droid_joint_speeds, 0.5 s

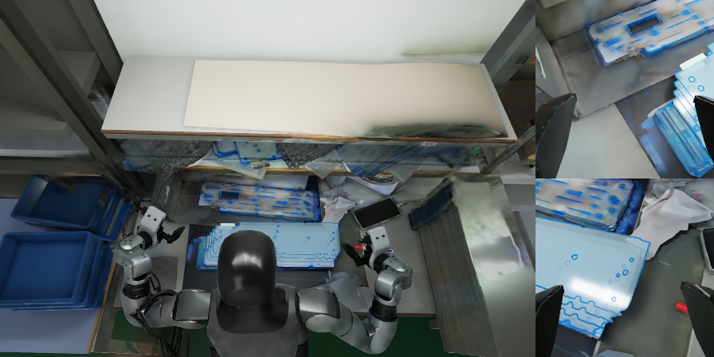R joints 7 -44 -58 -32 23 73 74, 199 -292 165, 70 39 -60, 34 -92 -21, 73. L joints -12 56 44 -36 -12 78 -74, 252 254 186, 69 -42 -59, -54 -84 -2, 74. Camera -101 -15 1084, 49 -2 -87, 0 -100 2

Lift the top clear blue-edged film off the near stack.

[-0.13, -0.13, 0.21, 0.40, 0.12, -0.04, -0.10, 0.18, -0.26, 0.18, -0.32, 0.18, -0.13, -0.17, 0.03, 0.16]
